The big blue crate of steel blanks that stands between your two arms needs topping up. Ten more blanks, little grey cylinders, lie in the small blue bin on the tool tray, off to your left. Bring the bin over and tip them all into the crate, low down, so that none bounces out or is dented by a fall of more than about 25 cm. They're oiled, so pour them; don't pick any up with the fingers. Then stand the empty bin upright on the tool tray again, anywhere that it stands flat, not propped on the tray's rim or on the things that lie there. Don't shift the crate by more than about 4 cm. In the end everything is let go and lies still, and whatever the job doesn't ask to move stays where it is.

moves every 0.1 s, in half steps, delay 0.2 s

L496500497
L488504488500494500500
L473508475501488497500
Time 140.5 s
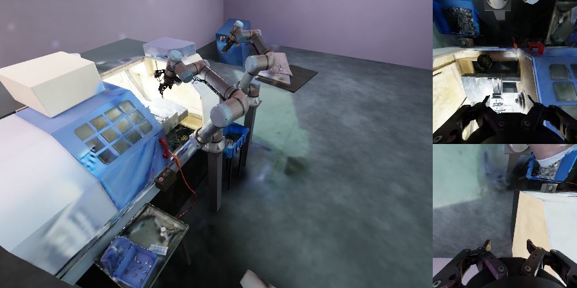C542 R521675773458588522452499412088 L411675582460589524449500414087

L455516457501478497500
L436522433502468495500
L420530408502460495500
L405538382503452492500
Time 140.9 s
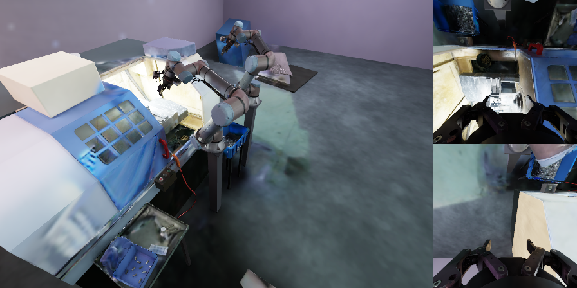C542 R521675773458588522452499412088 L406676577459589521456501410087

L396544353503444492500
L390552322505436491500
L392560290506430490500
L399570258506426490500
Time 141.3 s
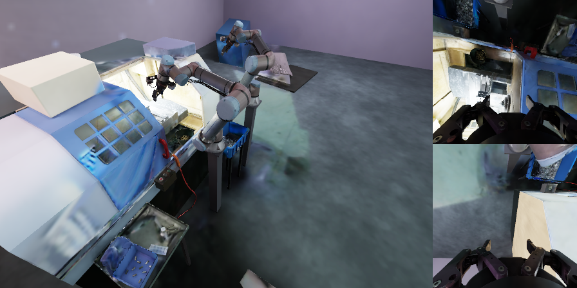C542 R521675773458588522452499412088 L396681564459590514474503404087

L426556305505442493500
L439562283505438493500
L454568258508436494500
L470554304506448495500
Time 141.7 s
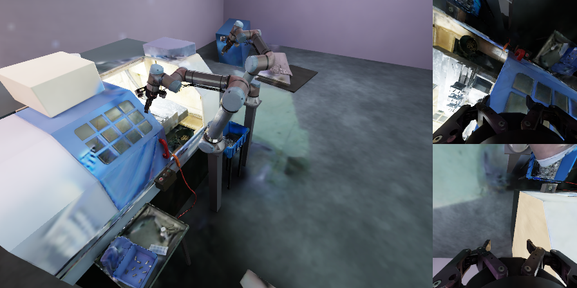C542 R521675773458588522452499412088 L385689538460591504502506400087

L483566268508442494500
L503574241509436496500
L508560287507448497500
L529572257509442496500
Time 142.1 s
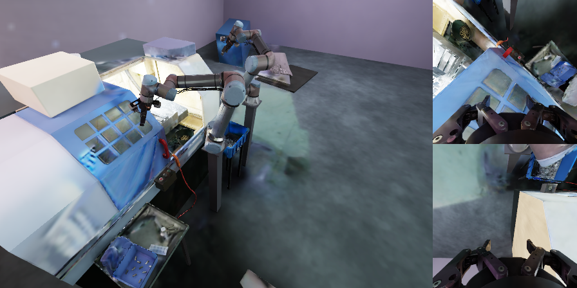C542 R521675773458588522452499412088 L381696511462593498526508404087

L555580238510438497500
L551564289508450498500
L576574266508444498500
L600580256508440498500
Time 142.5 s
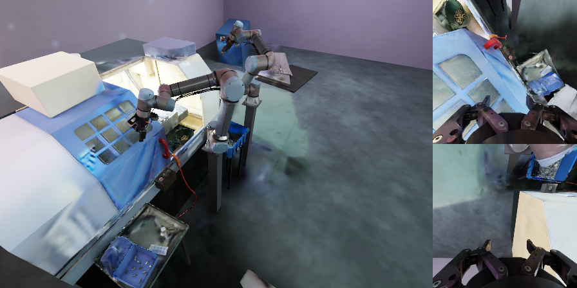C542 R521675773458588522452499412088 L385705482465593492549511413087

L586564305506452499500
L609572294509448500500
L629576293509448500500
L607560340507458501500
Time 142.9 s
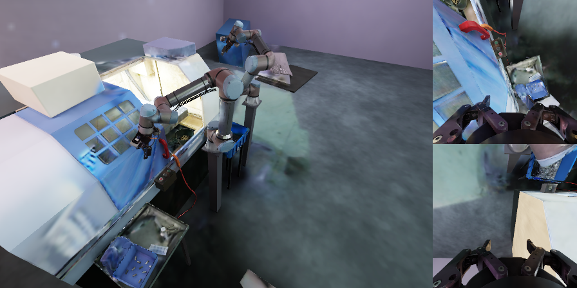C542 R521675773458588522452499412088 L395714456468594487567513426087

L623564336507456501500
L632564345507458501500
L640566348507458501500
L638562362505460502500
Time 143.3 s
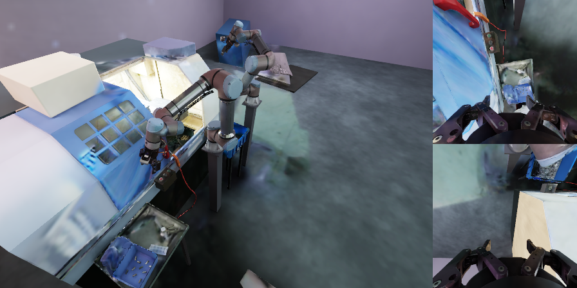C542 R521675773458588522452499412088 L409722435470594485579515441087

L622552385505466502500
L593538417503474501500
L562524448503484501500
L534514470501490502500
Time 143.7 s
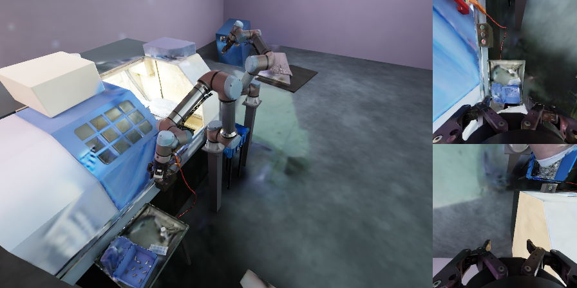C542 R521675773458588522452499412088 L425729419473595483587517454087

L516506483
L507502492
L503502496
hold
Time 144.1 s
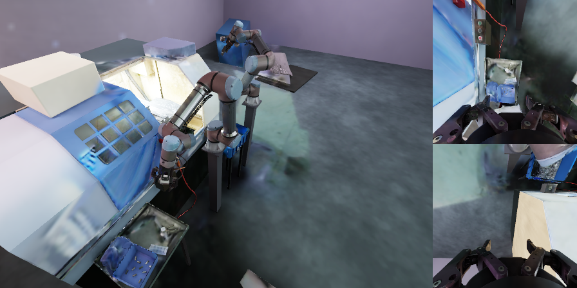C542 R521675773458588522452499412088 L429731416473595482589518458087

hold
L497502495
L489504483502500499500
L475506463503500496500
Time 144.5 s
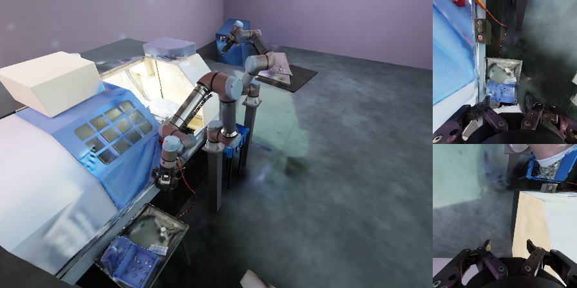C542 R521675773458588522452499412088 L429731416473594482589518458087

L461510437
L443520410505500496500
L429532385506502495500
L418548362508500494500
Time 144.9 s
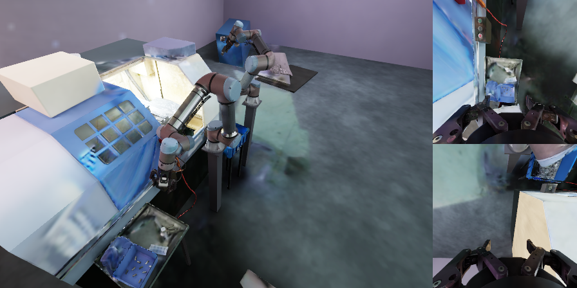C542 R521675773458588522452499412088 L426732411474595483589517459087

L409568344510500493500
L404588329510500493500
L401612319512500492500
L404636315512500492500
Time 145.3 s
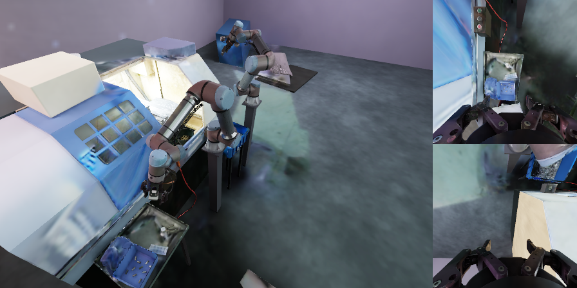C542 R521675773458588522452499412088 L416738394476596486590517460087

L410662315512500492500
L435632360510500493500
L442648366511500495500
L450666373511500495500
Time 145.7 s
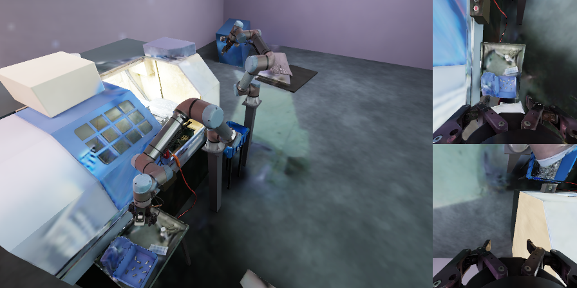C542 R521675773458588522452499412088 L404757370479597491591516461087

L456694372513500494500
L464718375513500494500
L475732388513500494500
L487738404513500494500
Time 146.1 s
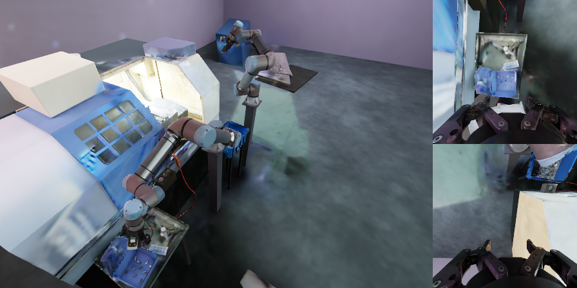C542 R521675773458588522452499412088 L399775356481598495591515461087

L498734423513500494500
L508724443513500494500
L516708459511502495500
L521686474509502496500
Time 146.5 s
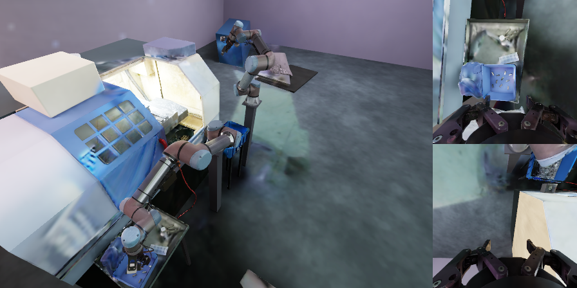C542 R521675773458588522452499412088 L398803345484599500591515463087

L522660485507502497500
L522628494507500497500
L517594498
L511560499
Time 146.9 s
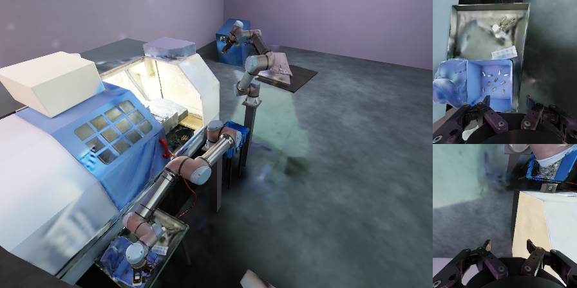C542 R521675773458588522452499412088 L400825341486599504592515463087

L507534501
L503516501
L501506502
hold
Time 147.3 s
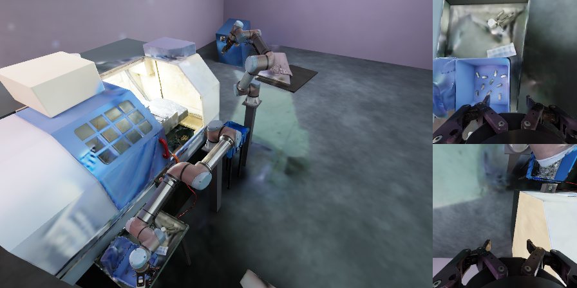C542 R521675773458588522452499412088 L402832341486599506592515463087

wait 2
L503510505
L505520511
L508530516
L506522513
L503524510
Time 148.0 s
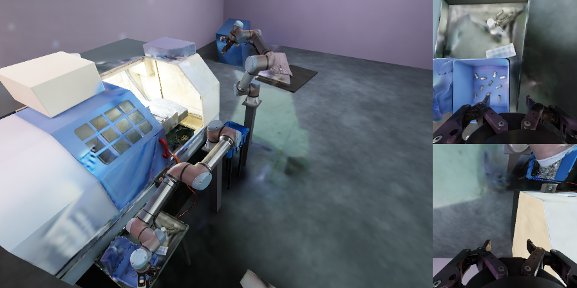C542 R521675773458588522452499412088 L402835343487599506592515463087

L502528508
L498530505
L495534504498500501474
L495544504500500500474
